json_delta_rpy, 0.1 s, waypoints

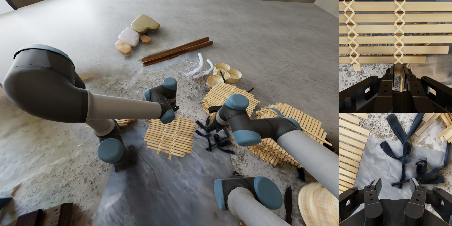R 257 -157 174, 0 0 -100, 37 -93 0, 51. L 381 144 101, 0 0 -100, 2 100 0, 14. Camera -58 41 792, 52 13 -84, 23 -97 -1

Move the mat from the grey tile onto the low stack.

{"right": {"position": {"x": -0.9, "y": -0.2, "z": 1.0}, "rotation": {"roll": -0.2, "pitch": 0.0, "yaw": 0.4}}, "left": {"position": {"x": 28.6, "y": 48.3, "z": 5.7}, "rotation": {"roll": 0.0, "pitch": 0.0, "yaw": 8.1}, "grip": 0.00}}
